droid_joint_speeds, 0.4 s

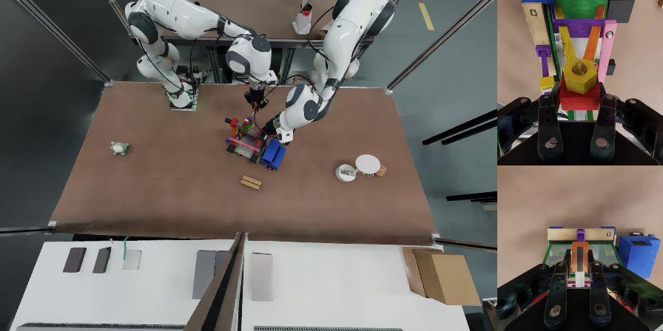R joints 45 17 22 -92 -8 109 -86, 287 56 307, 0 0 -100, 42 91 0, 22. L joints -26 8 -9 -113 -36 123 -81, 433 83 279, -20 -45 -87, 91 -42 0, 41. Camera 877 25 1053, -31 0 -95, -2 100 0

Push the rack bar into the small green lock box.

[-0.03, 0.01, 0.00, 0.02, 0.00, -0.01, -0.04, 1.00, 0.00, 0.00, 0.00, 0.00, 0.00, 0.00, 0.00, 0.99]
